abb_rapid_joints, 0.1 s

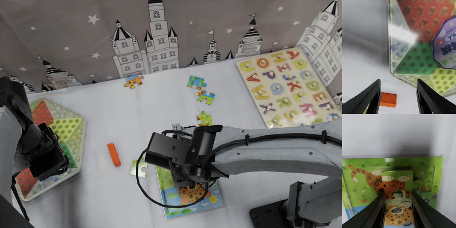R joints 58 90 48 -44 7 60, 154 -22 24, 14 -2 -99, -4 -100 1, 38. L joints 12 87 60 -64 0 -99, 243 280 81, -2 -1 -100, 93 36 -2, 50. Camera 7 67 684, 43 -11 -90, -25 -97 0
T_ROB_R: MoveAbsJ [58.3,90.4,48.0,-44.2,7.4,60.2], vmax, fine, tool0;
T_ROB_R: g_MoveTo 37.7;
T_ROB_L: MoveAbsJ [11.9,87.0,59.6,-63.5,0.4,-99.0], vmax, fine, tool0;
T_ROB_L: g_MoveTo 50.5;

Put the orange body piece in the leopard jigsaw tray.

T_ROB_R: MoveAbsJ [58.9,89.9,48.6,-43.7,9.9,61.1], vmax, fine, tool0;
T_ROB_R: g_MoveTo 25.6;
T_ROB_L: g_MoveTo 50.4;
